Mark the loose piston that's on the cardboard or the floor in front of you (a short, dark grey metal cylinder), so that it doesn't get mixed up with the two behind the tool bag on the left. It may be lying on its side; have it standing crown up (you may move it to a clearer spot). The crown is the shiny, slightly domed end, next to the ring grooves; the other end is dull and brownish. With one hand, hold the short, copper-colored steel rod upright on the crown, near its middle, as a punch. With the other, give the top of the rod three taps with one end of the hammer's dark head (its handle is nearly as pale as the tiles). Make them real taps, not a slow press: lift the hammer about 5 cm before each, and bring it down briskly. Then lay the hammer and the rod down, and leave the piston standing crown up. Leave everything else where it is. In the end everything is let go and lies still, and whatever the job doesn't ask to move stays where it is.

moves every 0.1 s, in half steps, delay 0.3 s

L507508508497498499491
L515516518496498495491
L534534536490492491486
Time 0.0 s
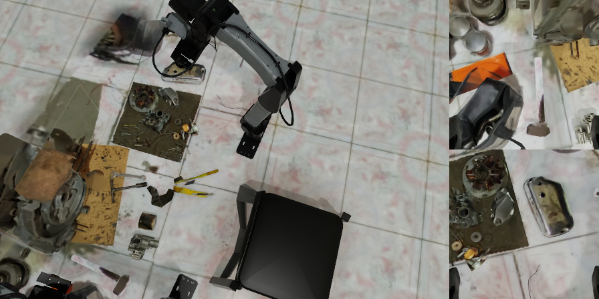C572 R469698391461590518543501590098 L392696219458588521540498591098

L549544549486488486491
L567558562481482484486
L574566563477474481491
L581574563473468481493
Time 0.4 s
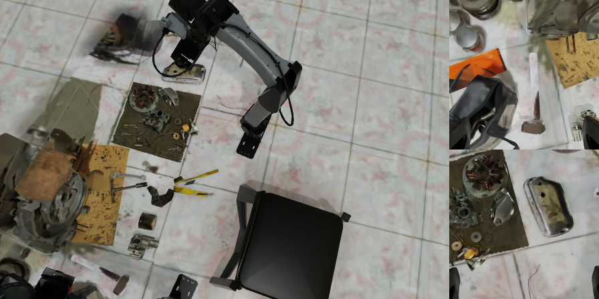C572 R469698391461590518543501590098 L395700224462591519542498591083

L580578561470462479500
L578586562467460476500
L581590563465458475500
L583588564465460477500
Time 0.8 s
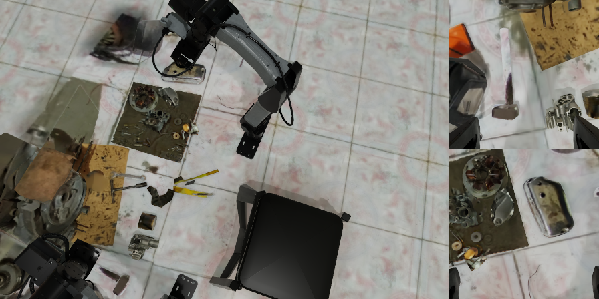C572 R469698391461590518543501590098 L408710240471595510541503591071

L588586564465460477500
L582582560465462477500
L577576560468464474500
L561570547473468470500
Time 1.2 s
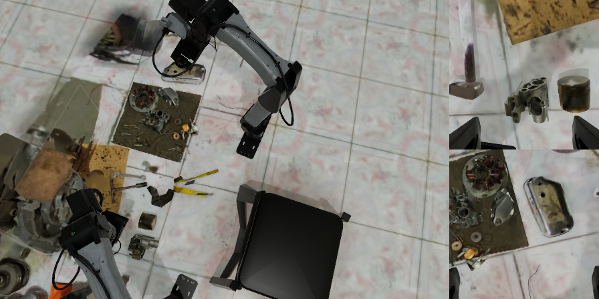C572 R469698391461590518543501590098 L421726256485598492532513594070

L551566532476472466500
L532556511480476465500
L520548501484482465500
L510532492488486470500
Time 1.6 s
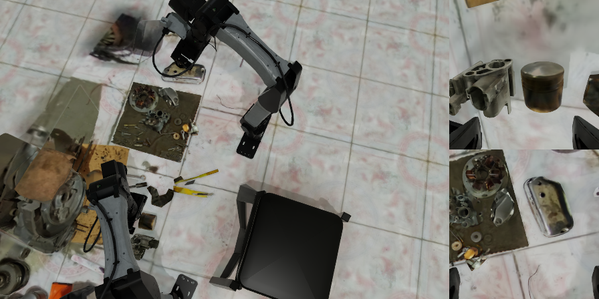C572 R469698391461590518543501590098 L431741268499597477522523595070

L505520491491490476500
L507506491492496484500
L509498490493500488500
L508494488493500492500
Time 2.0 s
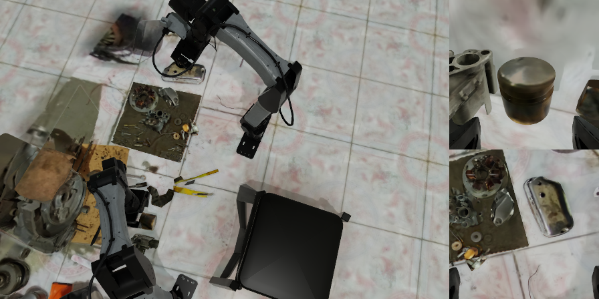C572 R469698391461590518543501590098 L433750270515595472517525595070

L508494486493500492500
L508494486491500495500
L507492484491500495500
L507492484491500495500
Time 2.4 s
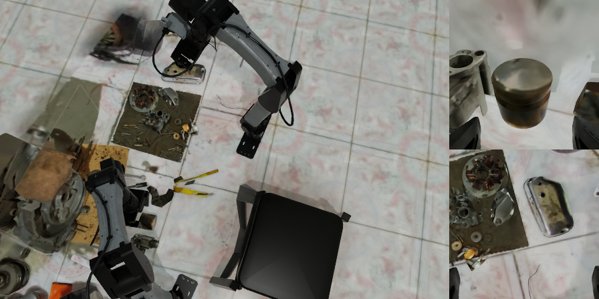C572 R469698391461590518543501590098 L433751271519594472517525595070

L507492484491500495500
L507492484491500495500
L507492484491500495500
L506492483491500493500
L507492484491500495500
L505494485491500495500
L505496485491500495500
L505496485491500495500
L505496485491500495500
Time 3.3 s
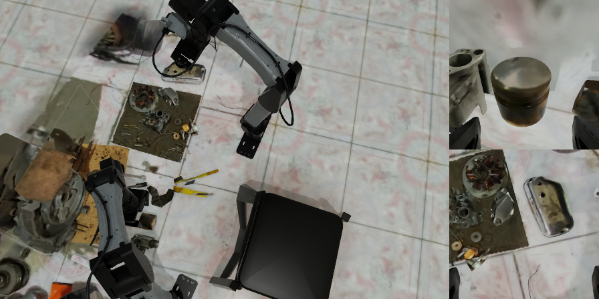C572 R469698391461590518543501590098 L433751271519594473517524596070

L505496485491500495500
L505496485492500497500
L503498486492500497500
L503498490495500498500
L502498493
L502498493
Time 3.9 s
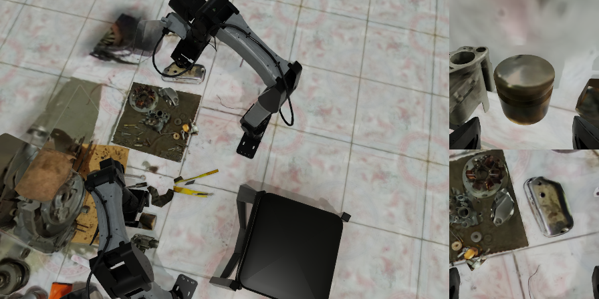C572 R469698391461590518543501590098 L433750270520594471517526595070

L500498494
L500498496
L500498496
L502498495
L502500495
L502500495
L502500495
L502500495
L502500495
L505510491494496491500
L507520491494492485500
L508532493494490479500
L507538495494490474500
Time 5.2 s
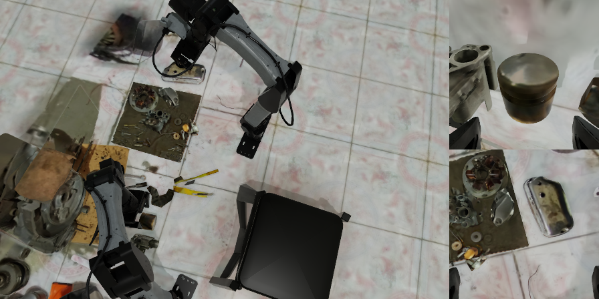C572 R469698391461590518543501590098 L433750270521593470517527595070

L509540496497492475500
L510540498498494477500
L510538498499496481500
L509540501500496483500
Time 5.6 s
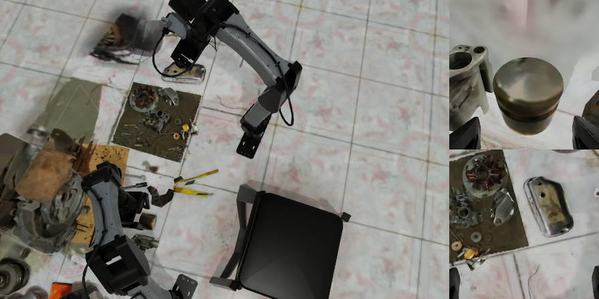C572 R469698391461590518543501590098 L433755269531589468515528595070

L506540500502498488500
L505540502502498493500
L503530503
L501524504
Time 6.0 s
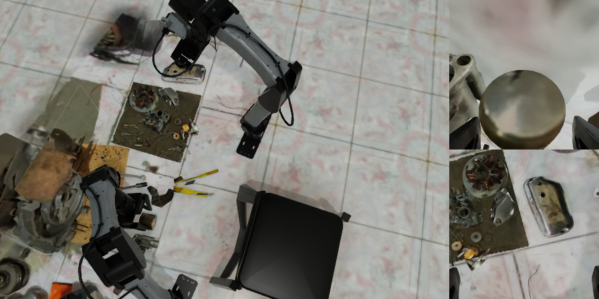C572 R469698391461590518543501590098 L434759268540586467515529594070

L502514499504500499460
L503508497502500499460
L503504497502500499460
L502500495502500499460
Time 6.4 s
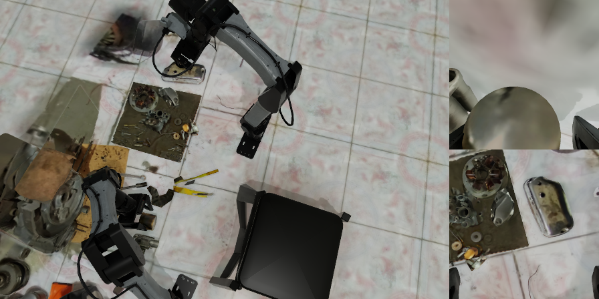C572 R469698391461590518543501590098 L434763269542585467515529595062

L502500495502500499460
L502500495
L502500495
L502500495
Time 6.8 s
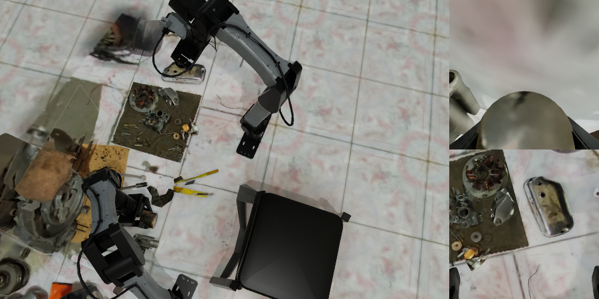C572 R469698391461590518543501590098 L434763269543584468516528595054

L502500495
hold
hold
L495500504
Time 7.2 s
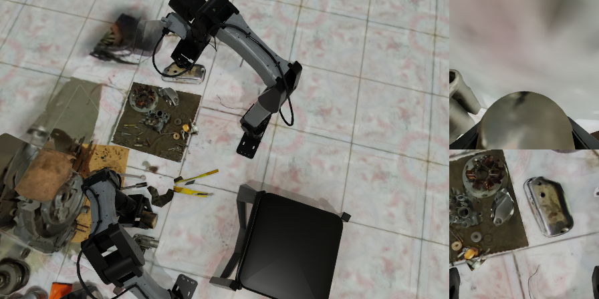C572 R469698391461590518543501590098 L435763268544584468516528595054

L495500504
L497500503
L498500505
L498500505
L498500505
L496488506504502509490
L496478506505504517490
L495450509508510536490
L494424511510514552490
L485410521516520567490
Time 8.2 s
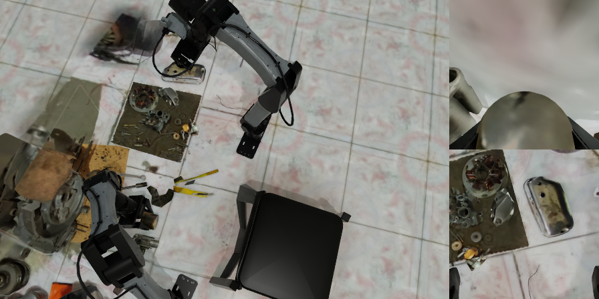C572 R469698391461590518543501590098 L435763267544584468516528595054

L470412529522522577490
L442442544528522582490
L419468562534522586490
L398488579540522585490
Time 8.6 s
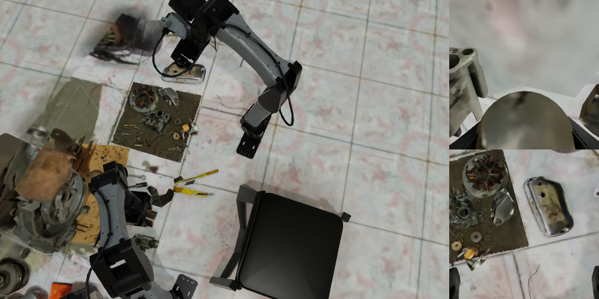C572 R469698391461590518543501590098 L435754270519594473519524595054

L386492592547522587490
L381480585551520585490
L382466576553518585490
L386450553549514582490
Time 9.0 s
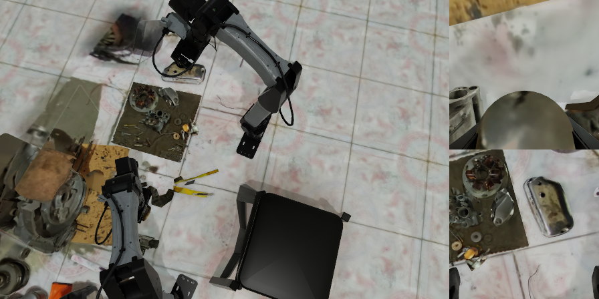C572 R469698391461590518543501590098 L427751276481597487524518595054

L387442536549508580490
L390434511543502578490
L395428494541496576490
L405430494539492571490
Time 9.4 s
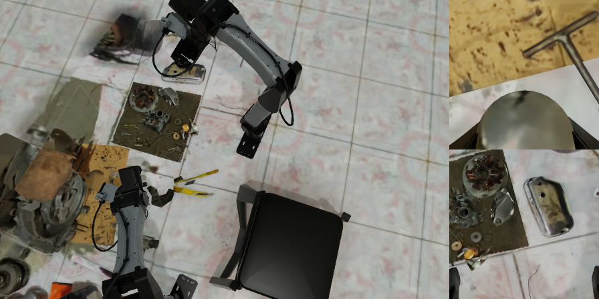C572 R469698391461590518543501590098 L415754280450586506530510595054

L417434496536492565490
L428454509533492551490
L438470518529492542490
L449480529526494533490
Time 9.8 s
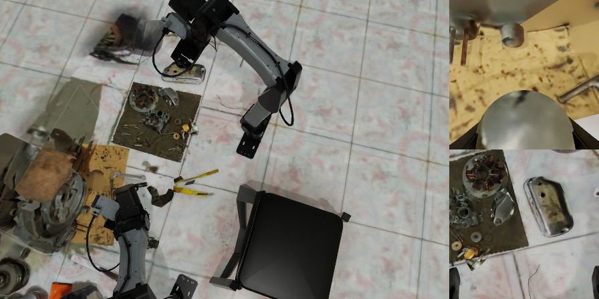C572 R469698391461590518543501590098 L404754273429569515529508595054

L457498534521494526490
L468506528516496519490
L473504524515494516490
L476498520517494515490
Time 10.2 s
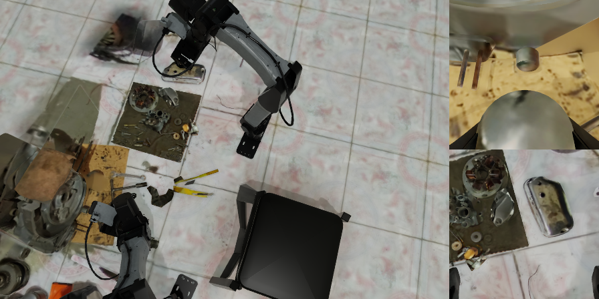C572 R469698391461590518543501590098 L398756272420557519527506596054

L481506516513496512490
L485512510508496510490
L488518507505496507490
L491522504
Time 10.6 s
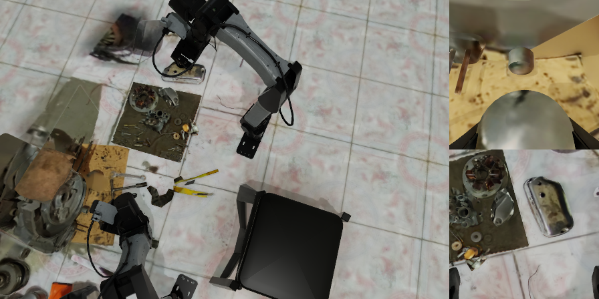C572 R469698391461590518543501590098 L395759274418553521526503597054

L494524500
L497524499
L499524496
L500522496493500498490
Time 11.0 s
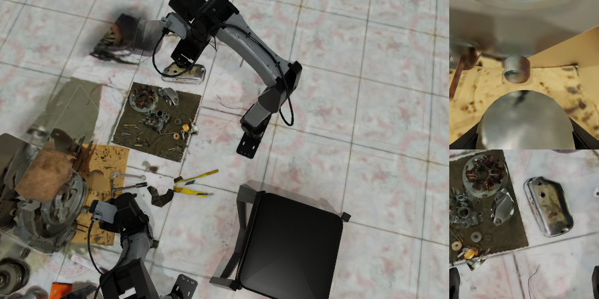C572 R469698391461590518543501590098 L394759275415549522524499597054

L500518496493500498490
L500518496493500498490
L500518496493500498490
L500518496493500498490
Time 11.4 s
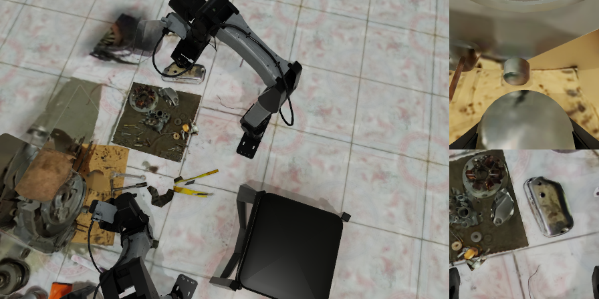C572 R469698391461590518543501590098 L394759276415548522524498597054

L500518496493500498490
L500518496493500498490
L500518496492502497490
L502518495494502496490
L503516497494502496490
L503518497494502496490
L502518495494502496490
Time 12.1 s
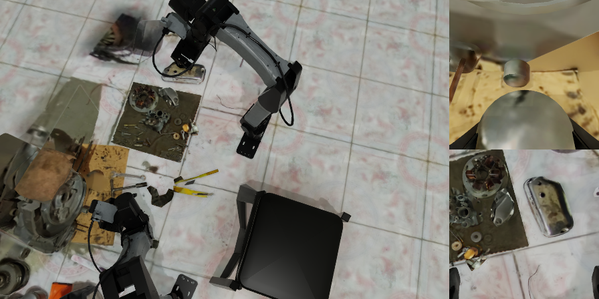C572 R469698391461590518543501590098 L393759276414547522524498597054

L504518494494502496490
L504518494494502496490
L504518494494502496490
L501514497494502496516
L500510500494502496516
L500504500494502496515
L498482507
L498452512507500502500
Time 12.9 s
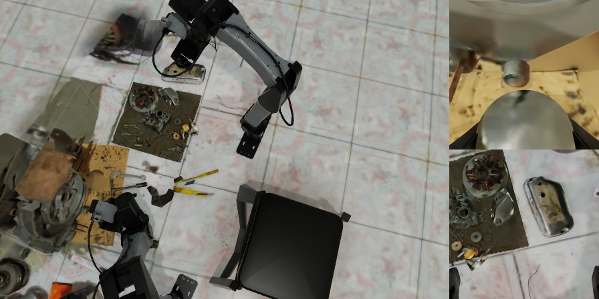C572 R469698391461590518543501590098 L393760275415548521524500597061

L501430514510500503500
R503508514499502498491 L503402518513500506500
R508516527499506498491 L502384523517500506500
R516538556498510494487 L505392519517498506500
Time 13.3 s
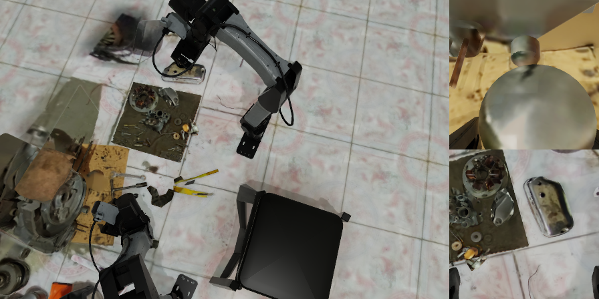C572 R469698391461590518543501590098 L395763272417553517525507597069

R522556584497514493492 L512408515515498505500
R527574612498518490488 L523410504512498504500
R527584629498520490492 L528400495512498502500
R528588637501520491487 L531390481509496496489
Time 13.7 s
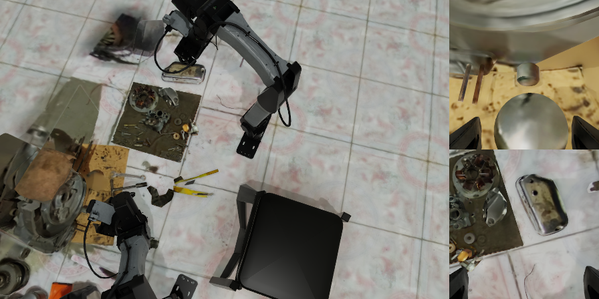C572 R471701396464591520548500588084 L396753273417553518525506597069

R528588644501520491491 L530390467506494489489
R530586647503520490487 L525426443495494472485
R533586650505520490492 L526460423485496456490
R535586650504522488488 L527492404475498441493
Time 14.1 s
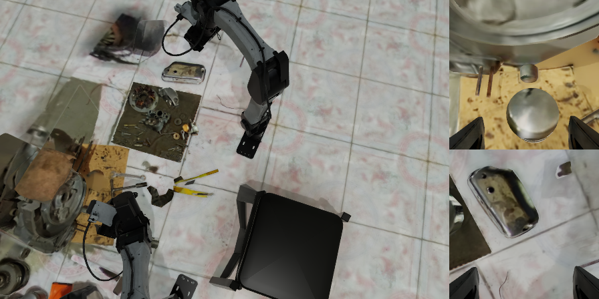C572 R478715416474594521561500579068 L400743270419555519526506596061

R537578653506524489491 L529506392470498430500
R533572655506524489492 L535508387467502423500
R533572650506524489500 L541508385468506418500
R527572634502520488500 L545512390467508416500
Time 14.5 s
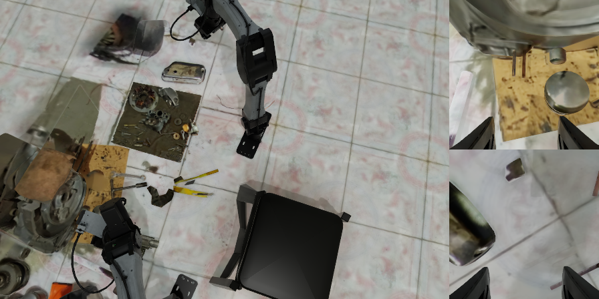C572 R484731438484596521572497570052 L402738258432573508524512596048

R521576614498518490500 L547522396467510416500
R508574591492512490500 L543534417471510421500
R501574573488508492500 L536538432478508427500
R496566551484506493500 L523540461486504441500
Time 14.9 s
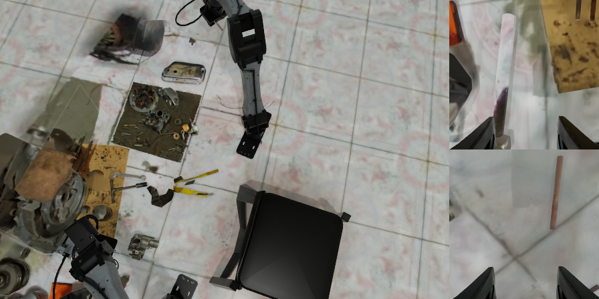C572 R488745461491597523579493561046 L404741238466593490526520595048

R499562530482504492500 L512538480491502454500
R505546513482504492500 L503524497497500471500
R508536503483504494500 L497512503500498483500
R512522491485504495500 L493496509504498494500
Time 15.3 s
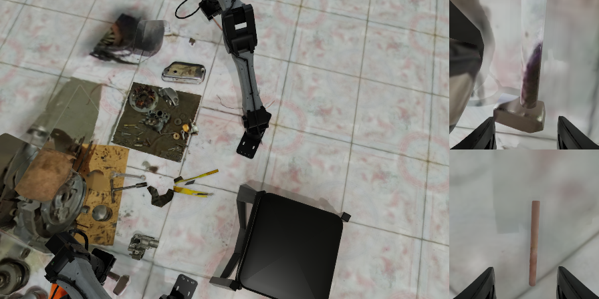C572 R486756476494597522580492559046 L409751226504597474534523591048

R513516484488504496500 L491488510
R514514482488504496500 L493484509505498502500
R513512484490504497500 L493484509505498502500
R512512487490504497500 L493484509505498502500
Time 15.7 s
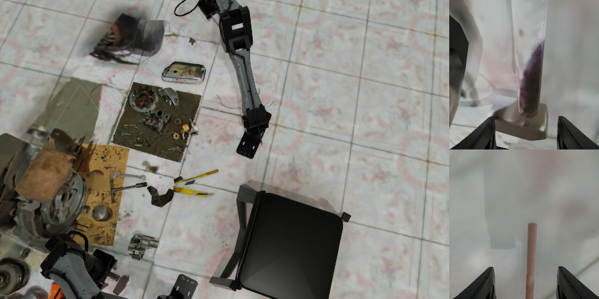C572 R485760479496598518580493559046 L410756224515595471537522590048

R513512489492502497500 L493484509505498502500
R511512489492502497500 L492484507504498505500
R511510489492502497500 L492484507504498505500
R511512489492502497500 L492484507504498505500
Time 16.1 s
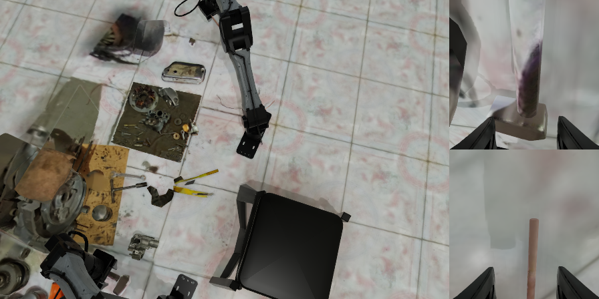C572 R485760478496598517581493559046 L410756225516595471537521590048

R511512489492502497500 L492484507504498505500
R511512489492502497500 L492484507504498505500
R511510489493502498500 L492484507504498505500
R512510491492502497500 L492484507
R511512489492502497500 L494486507
R511510489492502497500 L499490503
R512512491493502498500 L501492502
R512512491493502498500 L501492502
R512512491492502497500 L501492502
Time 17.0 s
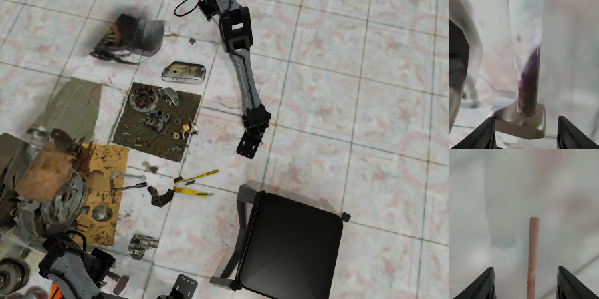C572 R485760478496598517581493559046 L409755225514595472537521590048

R511512489492502497500 L501494502
R509512490492502497500 L499494503
R509512490493502498500 L499494503
R509512490493502498500 L499494503
R509512490492502497500 L499494503
R511512489492502497500 L499494503
R509512490492502497500 L499494503
R509512490493502498500 L499494503
R509512490493502498500
R509512490493502498500
R511514489492502497500
R510514487492502497500
